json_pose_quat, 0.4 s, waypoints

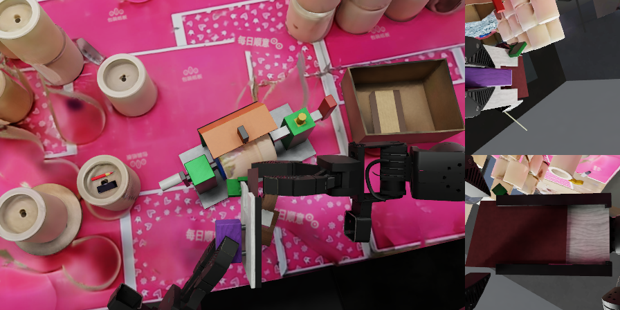R 320 -31 406, 19 98 11, -42 -2 91, 98. L 229 33 366, 62 -74 27, -42 -3 91, 24. Camera 213 28 1021, 24 -6 -97, -25 -97 0
{"right": {"position": [0.320, -0.031, 0.406], "rotation": [0.225, -0.075, 0.662, 0.711], "gripper": 0.098}, "left": {"position": [0.229, 0.033, 0.366], "rotation": [0.689, 0.596, 0.105, 0.398], "gripper": 0.024}}

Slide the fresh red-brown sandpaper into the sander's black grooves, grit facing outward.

{"right": {"rotation": [0.226, -0.075, 0.662, 0.711], "gripper": 0.104}, "left": {"rotation": [0.690, 0.596, 0.105, 0.397], "gripper": 0.000}}
